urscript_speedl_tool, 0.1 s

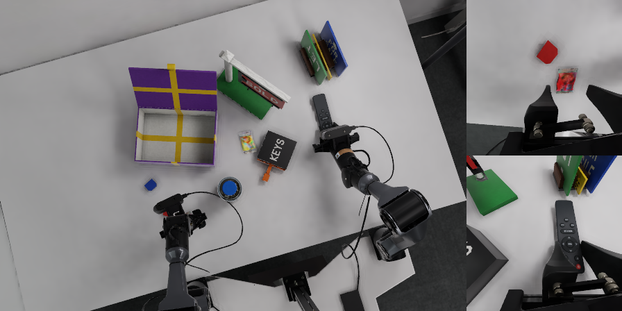R 286 1453 235, -20 68 71, 96 0 27, 39. L -151 1430 -61, 0 100 -2, 92 1 40, 67. Camera 1470, -1 99 10, 100 1 0

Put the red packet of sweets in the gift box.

speedl(in_tool([0.000, 0.000, 0.000, 0.00, 0.00, 0.00]), a=5) # right
rq_move(192) # right
speedl(in_tool([0.002, -0.003, 0.036, 0.00, 0.00, 0.00]), a=5) # left
rq_move(82) # left
